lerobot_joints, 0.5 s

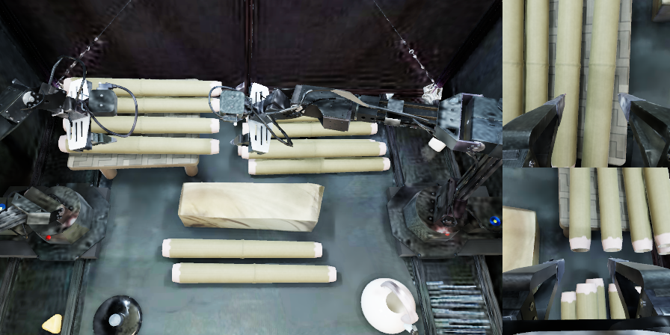R joints -19 7 4 2 39 -21, 159 38 220, 18 61 -77, 98 -3 21, 48. L joints 61 -46 46 -16 65 62, 167 321 225, 25 -43 -87, -97 -8 -24, 55. Camera -303 17 959, 44 -2 -90, -1 -100 2
{"right_j1.pos": -18.7, "right_j2.pos": 7.2, "right_j3.pos": 3.6, "right_j4.pos": 1.5, "right_j5.pos": 38.7, "right_j6.pos": -21.0, "right_grip.pos": 74, "left_j1.pos": 61.2, "left_j2.pos": -46.2, "left_j3.pos": 45.7, "left_j4.pos": -15.7, "left_j5.pos": 64.6, "left_j6.pos": 62.0, "left_grip.pos": 85}

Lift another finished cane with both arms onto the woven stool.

{"right_j1.pos": -2.1, "right_j2.pos": -2.3, "right_j3.pos": 24.1, "right_j4.pos": -19.4, "right_j5.pos": 34.6, "right_j6.pos": 8.7, "right_grip.pos": 72, "left_j1.pos": 2.2, "left_j2.pos": -45.3, "left_j3.pos": 54.2, "left_j4.pos": 14.5, "left_j5.pos": 54.8, "left_j6.pos": -1.4, "left_grip.pos": 83}
